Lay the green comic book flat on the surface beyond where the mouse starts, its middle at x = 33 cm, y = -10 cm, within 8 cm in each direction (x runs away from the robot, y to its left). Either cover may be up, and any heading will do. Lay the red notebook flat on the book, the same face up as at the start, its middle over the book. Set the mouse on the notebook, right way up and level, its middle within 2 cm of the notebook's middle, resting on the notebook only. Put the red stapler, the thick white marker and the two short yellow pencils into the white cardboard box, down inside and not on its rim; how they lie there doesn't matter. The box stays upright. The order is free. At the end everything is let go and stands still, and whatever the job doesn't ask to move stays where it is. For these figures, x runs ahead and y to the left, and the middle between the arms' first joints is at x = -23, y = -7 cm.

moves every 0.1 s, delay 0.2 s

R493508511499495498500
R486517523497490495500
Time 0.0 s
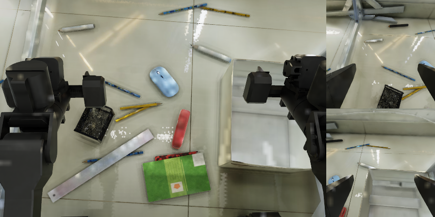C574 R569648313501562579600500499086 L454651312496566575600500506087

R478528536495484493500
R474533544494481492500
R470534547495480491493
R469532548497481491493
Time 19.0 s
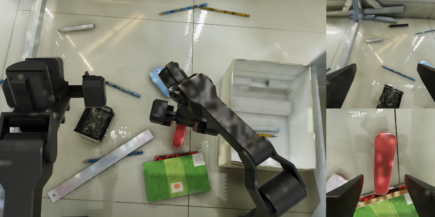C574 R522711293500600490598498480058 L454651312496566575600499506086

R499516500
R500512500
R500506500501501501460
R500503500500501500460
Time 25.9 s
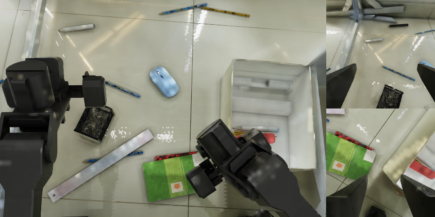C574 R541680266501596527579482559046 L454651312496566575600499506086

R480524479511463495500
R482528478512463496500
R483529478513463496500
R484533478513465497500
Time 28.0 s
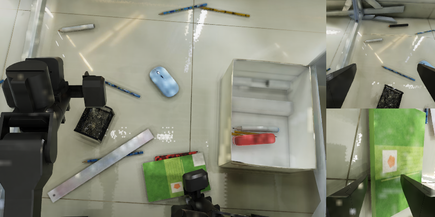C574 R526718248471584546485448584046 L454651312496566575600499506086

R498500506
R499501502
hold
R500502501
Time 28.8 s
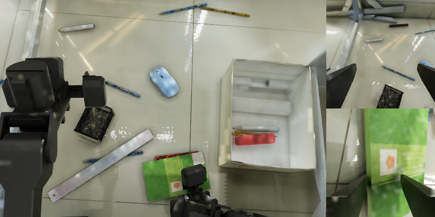C574 R526720251471584546485448584046 L454651312496566575600499506086

R499500500500500500464
R501502499499500499469
R501502499499500499469
R501502499500500500469
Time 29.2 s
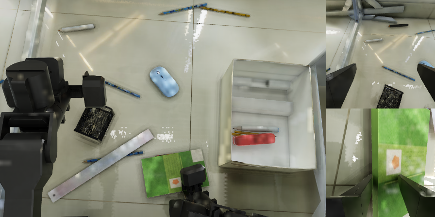C574 R525719252471583547485447584031 L454651312496566575600499506086

R501502499
R501502499
hold
hold
hold
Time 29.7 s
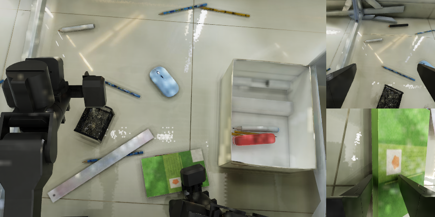C574 R525719252471583548485447583031 L454651312496566575600499506086

R501502499
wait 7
R501495501
R501490502
R499476508
R499465512500500499473
R498458515501496499477
R498458514502492498483
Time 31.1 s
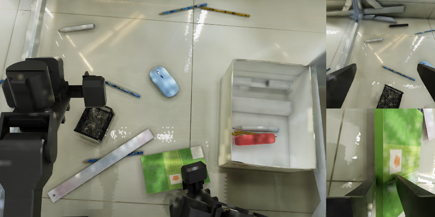C574 R525714254472584547485448584021 L454651312496566575600499506086

R499464511503487496485
R500468508505484495486
R502471519507489496487
R503472531508495497487
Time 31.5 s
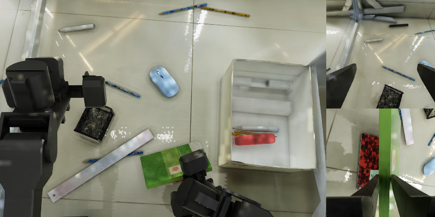C574 R525699258470585544472448580014 L454651312496566575600499506086

R505477545509505500490
R505482552509510501490
R505486556508513502490
R506487557508514503490
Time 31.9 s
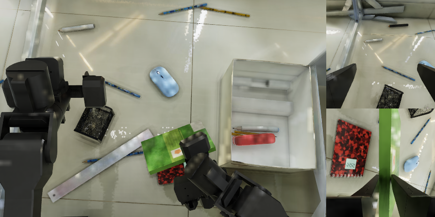C574 R526690271471581551467441574014 L454651312496566575600499506086

R506489556508513503490
R506491556508513503490
R506493557508512503490
R506494557508512503490
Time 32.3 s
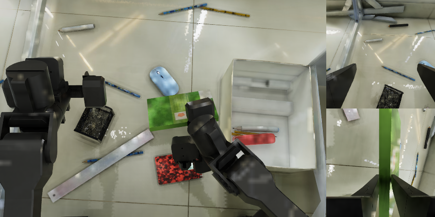C574 R528687294479575563484434573014 L454651312496566575600499506086

R506498556508511503490
R506501556508512503490
R506507555507511503490
R508511554507510502490
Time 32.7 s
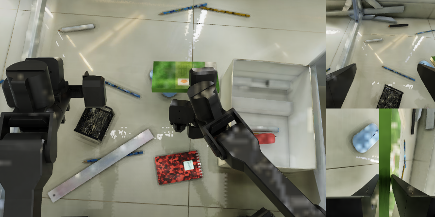C574 R529687316487567573497426568014 L454651312496566575600499506086

R509517551507509502490
R509521549508509502490
R507525539506507501490
R506527530505505501490
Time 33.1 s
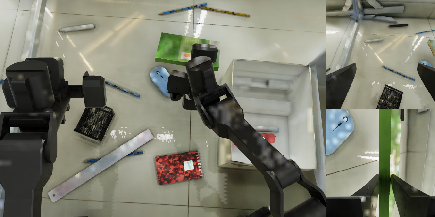C574 R531695337496561579508421561014 L454651312496566575600499506086

R503522516503503501490
R501518507
R500508503
R499502501
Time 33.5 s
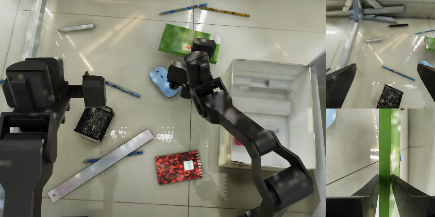C574 R533706346500557582513419557014 L454651312496566575600499506086

R499498501
R499496501
R500496501
R500498501
R500497501
hold
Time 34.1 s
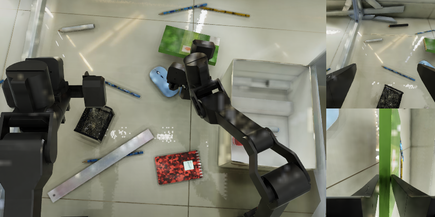C574 R533707346500557582513419557014 L454651312496566575600499506086

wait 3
R499506500498500501490
R499513499496500501490
R499515498495500501490
R499514498495500501490
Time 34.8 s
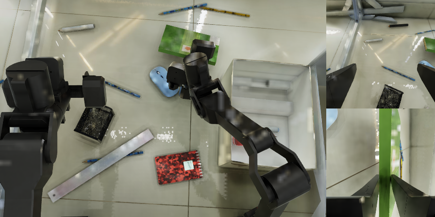C574 R533708346500558582514419557014 L454651312496566575600499506086

R501507503497500501528
R502501508499499501528
R502499510500499500539
R502500509500500500518
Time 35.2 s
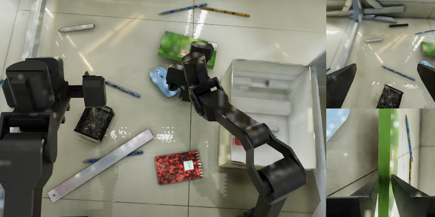C574 R533712347500562578515423561026 L454651312496566575600499506086

R503501507500500500521
R503500507500500500515
R501501505500500500523
R501500504500500500512
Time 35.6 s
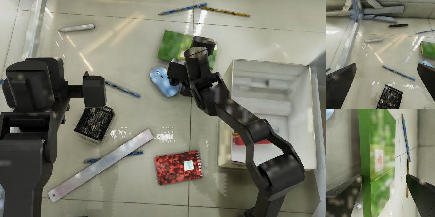C574 R534712350500562579515422561068 L454651312496566575600499506086

R500500500499499500508
R500499498
R500497494
R500495491
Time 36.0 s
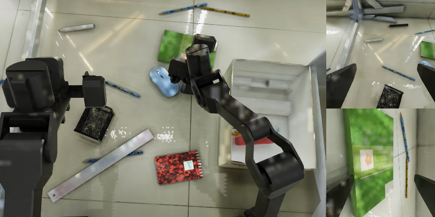C574 R534711351500562579516422561086 L454651312496566575600499506086

R499498493
R499500497
hold
hold
